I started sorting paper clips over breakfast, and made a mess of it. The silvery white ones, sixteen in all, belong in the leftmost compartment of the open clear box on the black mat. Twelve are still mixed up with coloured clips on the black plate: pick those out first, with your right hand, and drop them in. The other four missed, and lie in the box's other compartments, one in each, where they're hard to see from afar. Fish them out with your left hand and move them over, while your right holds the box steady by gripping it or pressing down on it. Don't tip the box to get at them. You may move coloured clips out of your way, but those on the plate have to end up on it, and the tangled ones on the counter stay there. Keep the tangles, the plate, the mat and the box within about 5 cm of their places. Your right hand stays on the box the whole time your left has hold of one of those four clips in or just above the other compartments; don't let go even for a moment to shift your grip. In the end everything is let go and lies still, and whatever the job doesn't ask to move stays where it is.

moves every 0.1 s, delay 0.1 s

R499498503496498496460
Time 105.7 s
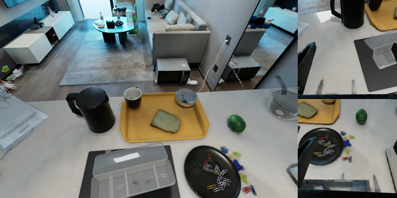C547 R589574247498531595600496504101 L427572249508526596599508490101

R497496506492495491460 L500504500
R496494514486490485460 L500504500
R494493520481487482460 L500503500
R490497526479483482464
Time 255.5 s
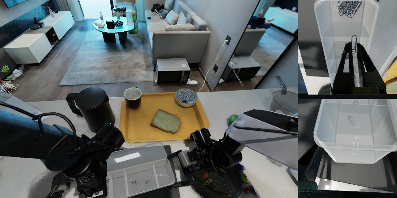C547 R513635283409537480478499598079 L460621274501600502477498597007

L492531498
L495529497
L498519498
L499513498
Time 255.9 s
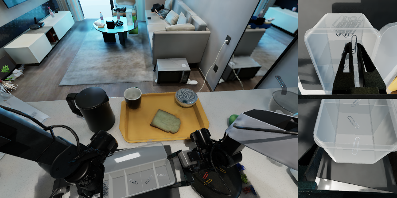C547 R513635283409537480478499598079 L459631274501600502477498597007

L499507499499500500514
L499503500500500500514
L499501500500500500510
hold
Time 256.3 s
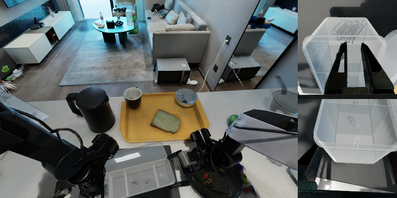C547 R513635283409537480478499598079 L459633274501600502477499597019

hold
hold
hold
hold
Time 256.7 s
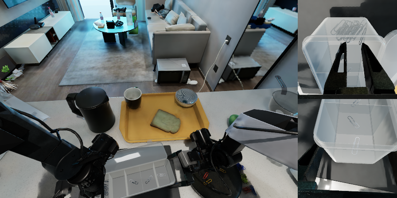C547 R513635283409537480478499598079 L459633274501600502477499597019

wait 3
L500490500
L500480500
L507465502500502500500
L516455506502505499500
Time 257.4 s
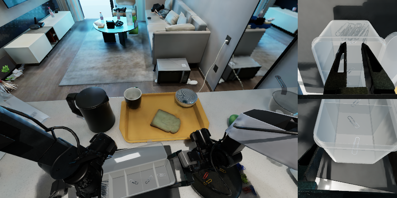C547 R513635283409537480478499598079 L458627272499600498479502598019

L534468510502514499500
L546486511502522499500
L553500509500526500500
L553504507500526501500
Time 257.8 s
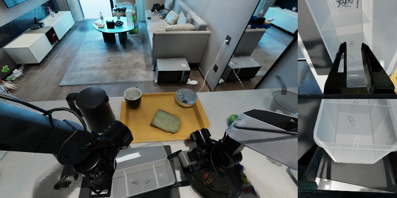C547 R513635283409537480478499598079 L473619276501600500504500600019

L540518506500517500500
L526533503500508500500
L509538500500503501500
L503535499
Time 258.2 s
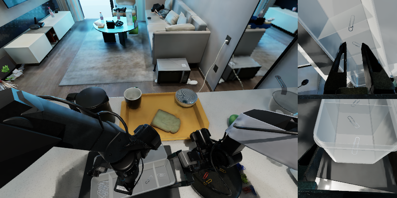C547 R513635283409537480478499598079 L486629278502600501521498598019

L498524499
L498515500
L499507500
L500503500
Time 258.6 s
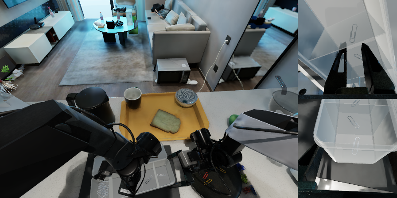C547 R513635283409537480478499598079 L485635278501600501520498598019

hold
hold
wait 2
L499506499500497500500
L499512499500494500500
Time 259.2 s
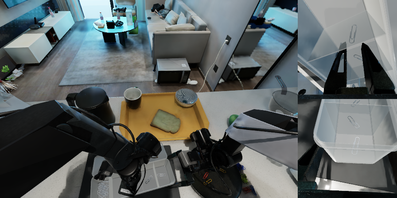C547 R513635283409537480478499598079 L485636278502600502520498598019

L498514499499496501500
L499513499
L500510500
L501509501
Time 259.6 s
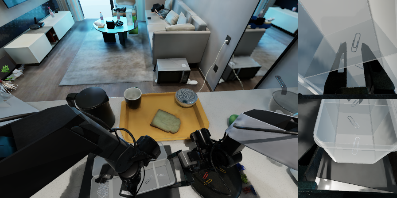C547 R513635283409537480478499598079 L485640277500600501517499599019

L501507502500499499481
L500507501500499500481
L499506499500499500493
L498505499499500500494
